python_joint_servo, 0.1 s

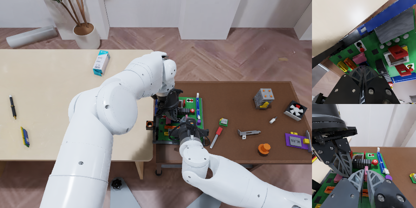R joints -65 -61 20 -103 60 9 -65, 471 -40 56, 88 4 -48, 4 -100 1, 6. L joints -1 -92 59 -40 113 15 64, 482 11 49, -22 -26 -94, 86 -51 -6, 0. Camera 85 64 814, 51 3 -86, 5 -100 0
right.servo_j([-1.127, -1.061, 0.352, -1.804, 1.042, 0.161, -1.126])
right.gripper.move(0.006)
left.servo_j([-0.020, -1.601, 1.033, -0.693, 1.972, 0.261, 1.114])
left.gripper.move(0.000)

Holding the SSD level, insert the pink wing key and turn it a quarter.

right.servo_j([-1.099, -0.928, 0.336, -1.850, 1.057, 0.187, -0.913])
right.gripper.move(0.000)
